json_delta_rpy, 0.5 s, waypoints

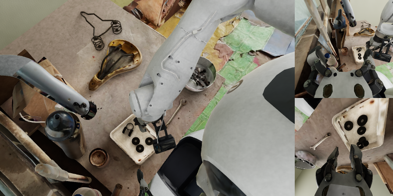R 276 64 66, 0 1 -100, 44 90 1, 36. L 186 274 258, 97 -12 -20, -13 -99 -5, 120. Camera 123 225 929, 24 -24 -94, -71 -70 0

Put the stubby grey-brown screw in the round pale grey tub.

{"right": {"position": {"x": 21.9, "y": -46.2, "z": -2.0}, "rotation": {"roll": -0.3, "pitch": -0.1, "yaw": -10.8}, "grip": 0.29}, "left": {"position": {"x": 0.0, "y": 0.2, "z": 0.0}, "rotation": {"roll": 0.0, "pitch": 0.0, "yaw": 0.1}}}
